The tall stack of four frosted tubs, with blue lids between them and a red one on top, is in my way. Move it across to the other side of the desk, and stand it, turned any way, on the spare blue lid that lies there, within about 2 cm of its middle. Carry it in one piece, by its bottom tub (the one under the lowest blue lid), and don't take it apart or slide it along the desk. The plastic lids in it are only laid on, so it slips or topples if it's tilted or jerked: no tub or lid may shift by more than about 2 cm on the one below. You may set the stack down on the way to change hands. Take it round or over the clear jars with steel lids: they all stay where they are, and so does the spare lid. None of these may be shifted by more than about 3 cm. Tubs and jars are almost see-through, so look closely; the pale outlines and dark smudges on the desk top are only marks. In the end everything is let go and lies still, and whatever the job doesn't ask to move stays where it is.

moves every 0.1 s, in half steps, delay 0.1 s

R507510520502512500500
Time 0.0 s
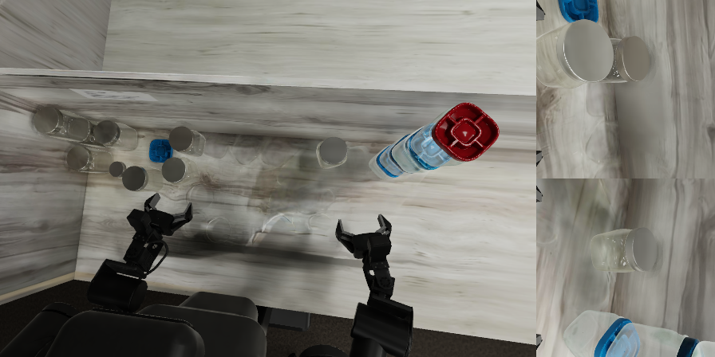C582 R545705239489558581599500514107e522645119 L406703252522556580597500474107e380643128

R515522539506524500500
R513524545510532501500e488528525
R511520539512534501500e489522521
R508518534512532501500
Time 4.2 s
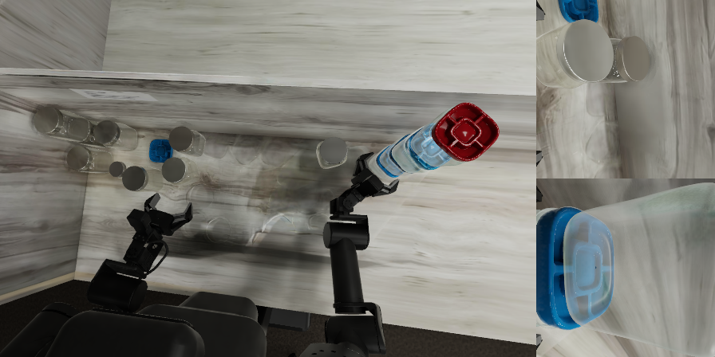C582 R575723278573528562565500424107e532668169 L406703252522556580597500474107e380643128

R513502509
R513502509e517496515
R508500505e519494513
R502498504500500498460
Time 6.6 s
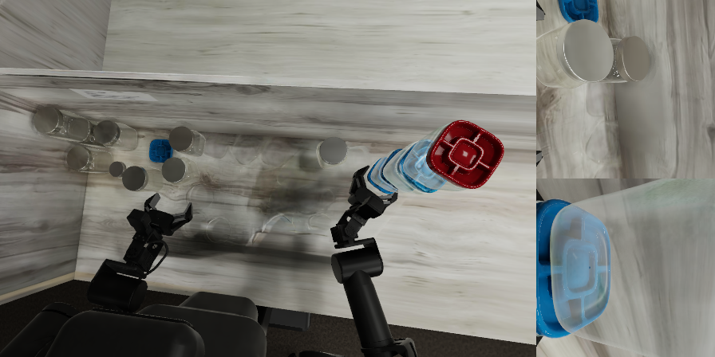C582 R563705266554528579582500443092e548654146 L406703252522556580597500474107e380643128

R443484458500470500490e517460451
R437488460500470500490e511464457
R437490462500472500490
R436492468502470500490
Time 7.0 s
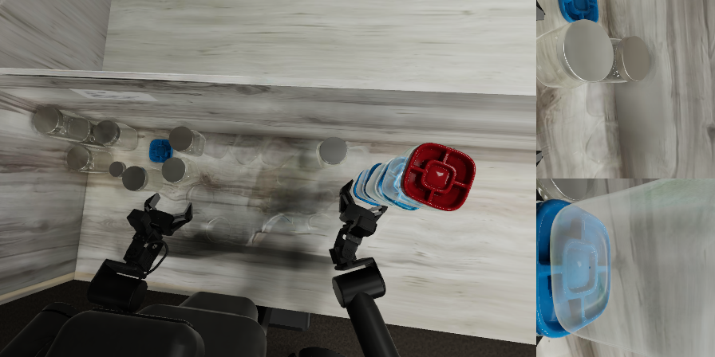C582 R552703259539528588591500459092e552648139 L406703252522556580597500474107e380643128

R432494472502470500490
R430496475500472500490
R427494483500470500490
R427494487500470500490
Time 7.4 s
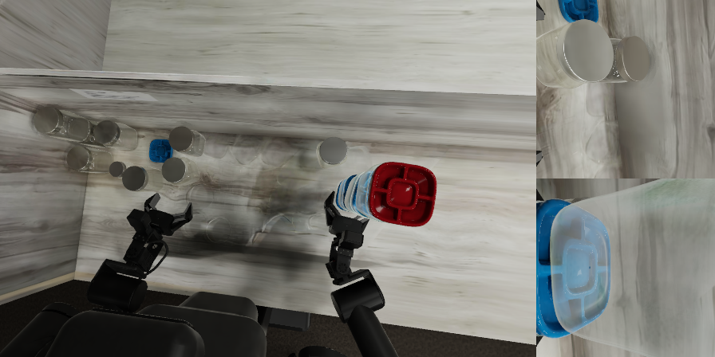C582 R538702254520528594598500479092e555643136 L406703252522556580597500474107e380643128

R427494495502472500490e504496498
R426492501502472500490e498502502
R426494507500472500490
R427492513502472500490
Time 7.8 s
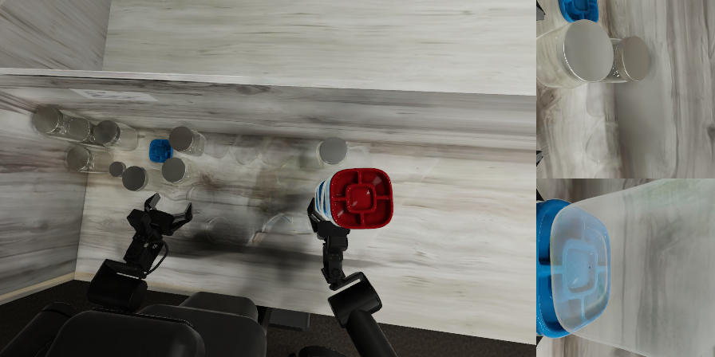C582 R522702252498529596600500502092e557642137 L406703252522556580597500474107e380643128

R427490519504472500490
R427490521502472500490
R429490525502472500490
R428488527504472500490
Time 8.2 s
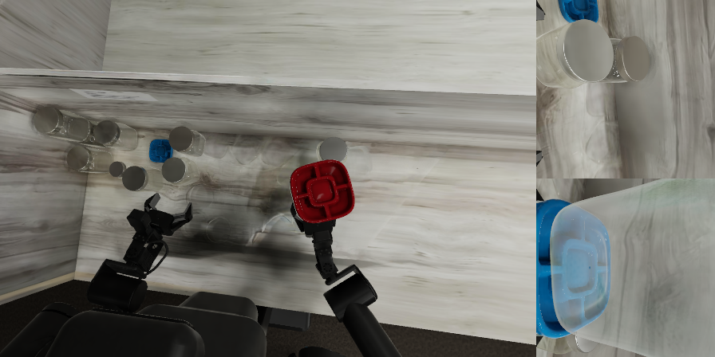C582 R507702255478529593597500522092e558644141 L406703252522556580597500474107e380643128

R428488527504472500490
R430490527502472500490
R432490527502472500490e488526529
R432488529502472500490e486528531
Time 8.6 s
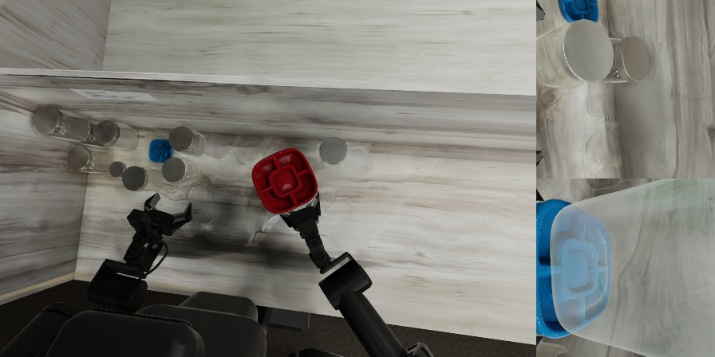C582 R494702259462529588592500540092e558648147 L406703252522556580597500474107e380643128

R432488529502474502490
R430488531504474502490
R430494529504472502490
R430496529502472502490
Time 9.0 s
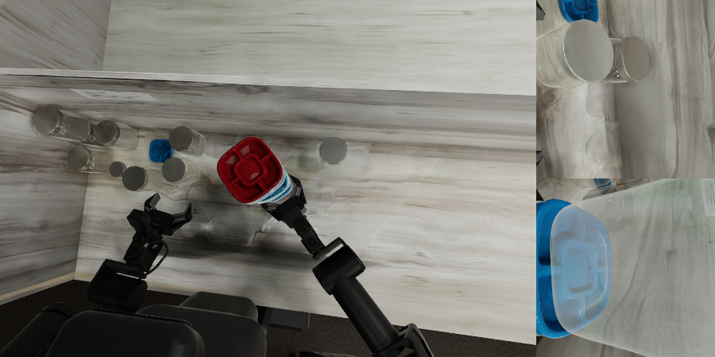C582 R480702263445529578582501557092e556653154 L406703252522556580597500474107e380643128

R432500531502472500490
R430502531504472500490
R430508531504472500490
R432512529502472502490
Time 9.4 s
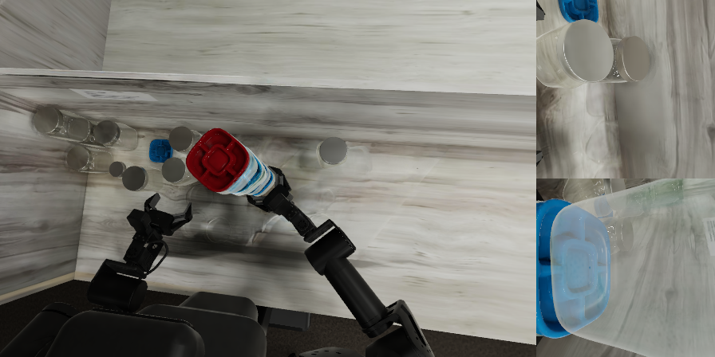C582 R464704267428529563566500575092e551659166 L406703252522556580597500474107e380643128

R434518528502472502490
R434520530504474502490
R436520528504478502490e446526556
R445520524502482500490e449520545
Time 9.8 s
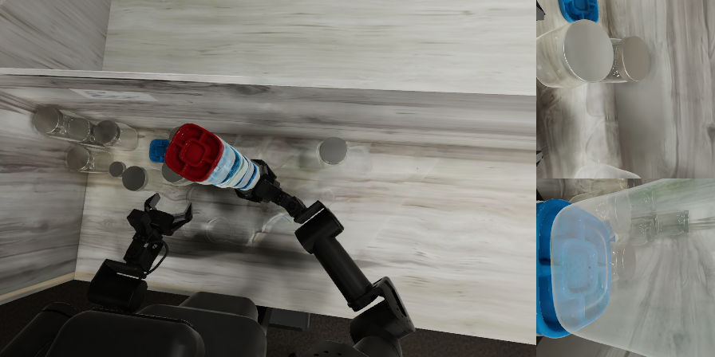C582 R452710271417528549551500586092e543664177 L406703252522556580597500474107e380643128

R453522521500488502490
R465520518502492502490
R471520514502494502490
R481522509502494500490
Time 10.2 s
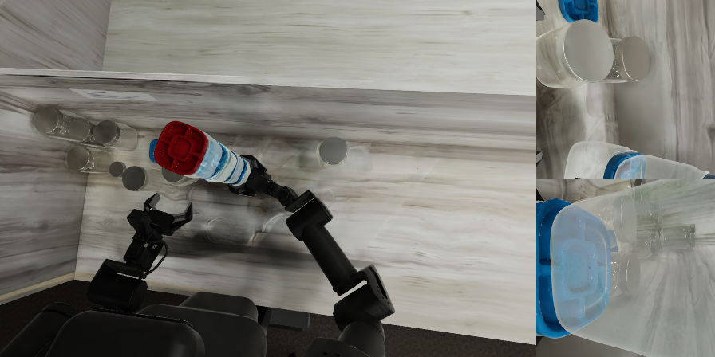C582 R445716274414528543545500590092e535666184 L406703252522556580597500474107e380643128

R486520507
R490514507
R492510505
R494508502
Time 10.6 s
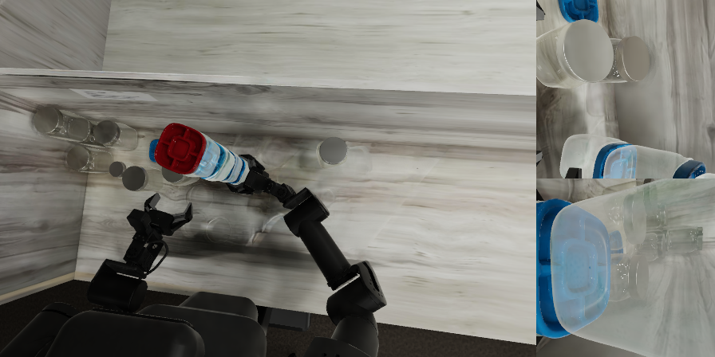C582 R444720275414529542543500590092e532667187 L406703252522556580597500474107e380643128

R494508502
R494506502
R494506502500498502490
R494506502
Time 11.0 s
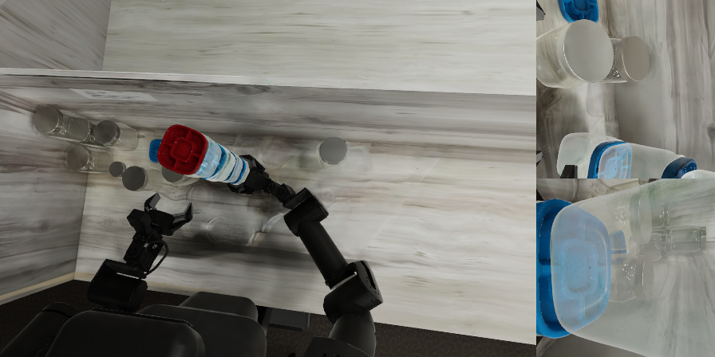C582 R444723275414529541543500590092e530667187 L406703252522556580597500474107e380643128

R494502504
R494500502
R496498502
Re505498508
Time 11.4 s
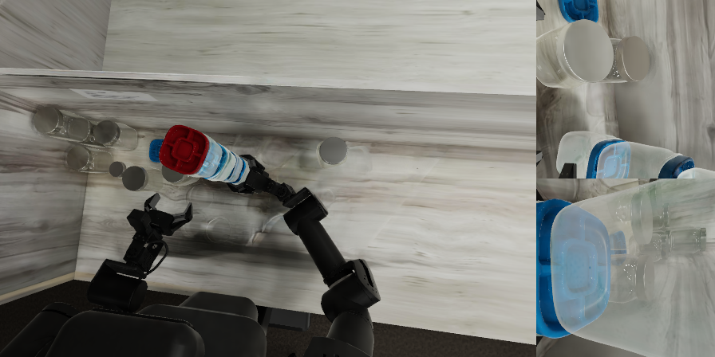C582 R443723275413528541543500590092e529667189 L406703252522556580597500474107e380643128

hold
hold
hold
hold
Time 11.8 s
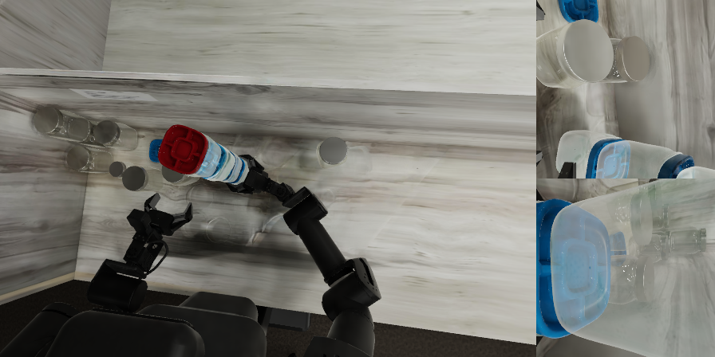C582 R443723275413528541542500591092e530667189 L406703252522556580597500474107e380643128

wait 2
R500500500500500500515 L504500500
R500500500500500500515 L508500499
R500500500500500500514 L516498497e463496511
R500502498500500500506 L524498496e451496513
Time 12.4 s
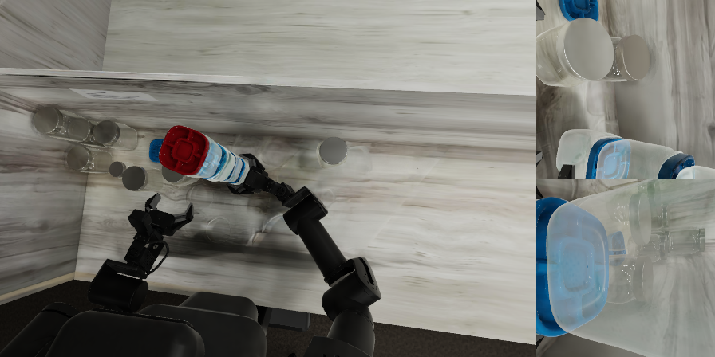C582 R443723275413528541542500591103e530667189 L407703252521556580597500475107e379643128

R512500493 L536496494500508500500
R521496489 L540496495502508498500
R541490479 L538496495502506500500
R552484474 L538498495502506500500e469502518
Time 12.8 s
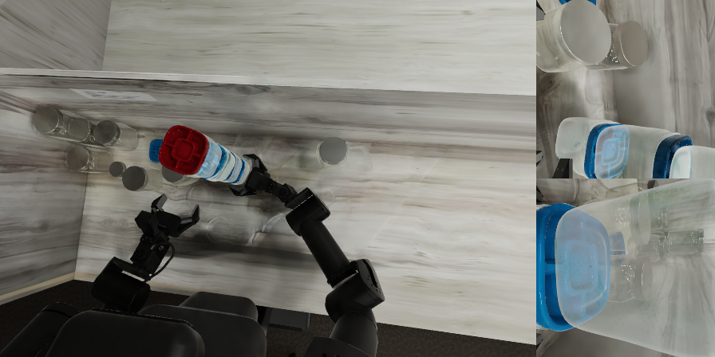C582 R445722274413527541542500591106e533667188 L413702251523556580596500472107e373643131

R560480470 L538498495502508500500e463504522
R558478470 L540498497502510500500
R550474473 L538500499502506500500
R544472475 L538500501502506500500
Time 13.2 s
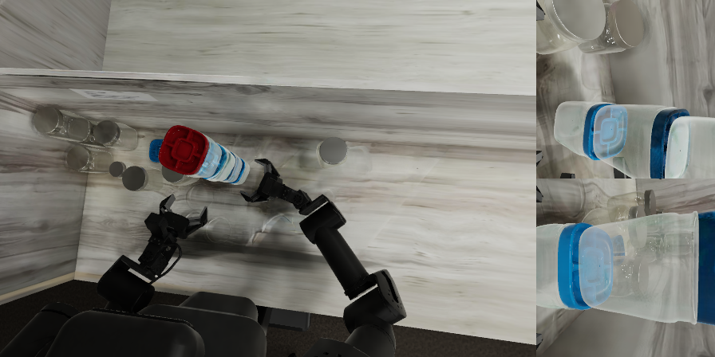C582 R458717268413527541543500591106e544663181 L421702250527554579595500467107e369644134

R541456477 L534502502502506498500e487512519
R541446479 L532502502e485512521
R525462488 L520502503502504500500
R514476493 L520502503
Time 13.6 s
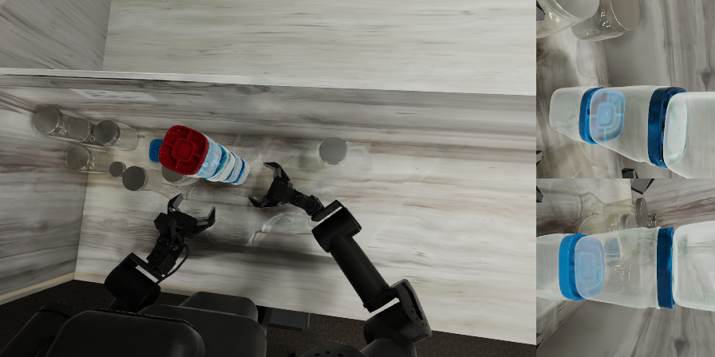C582 R464708265413527541542500591106e552659176 L426702251530553579594500465107e368646136

R506478494 L520504505502504500500
R506484496 L533508512502506500500
R502496498 L533512518502506500500
L531510520502506498500
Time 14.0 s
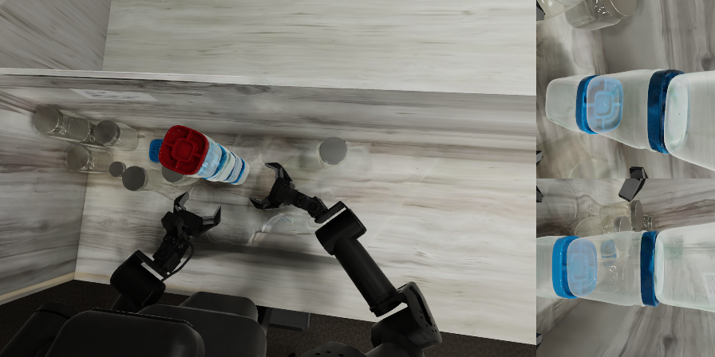C582 R465705264413527541542500591106e555657175 L432704252533552579592500462107e369650140

L525508518
L521506515500504500500
L517504511e495514522
L513504509e491510521
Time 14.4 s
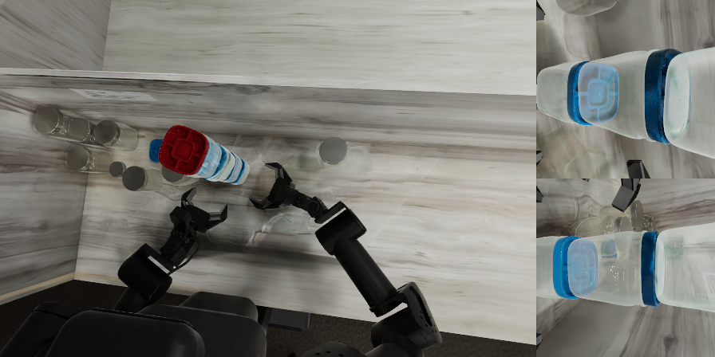C582 R466705264413527541542500591106e555657175 L436705255535552578591500460107e370653143

L513506507
L513506507502502500500
L513504507
L511504507500502500500
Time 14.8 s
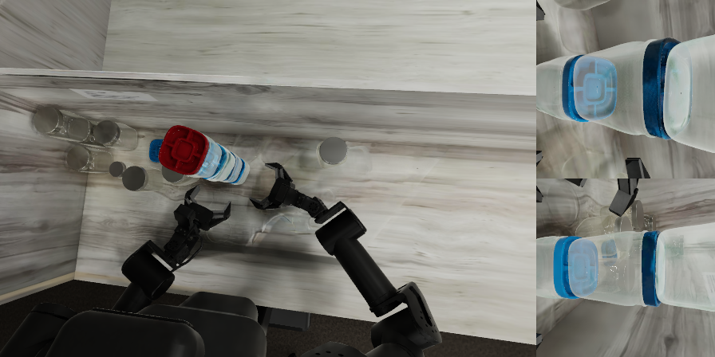C582 R466705264413527541542500591106e555657175 L438706256535552578591500459107e370655146

L506500504
L502500502
hold
hold
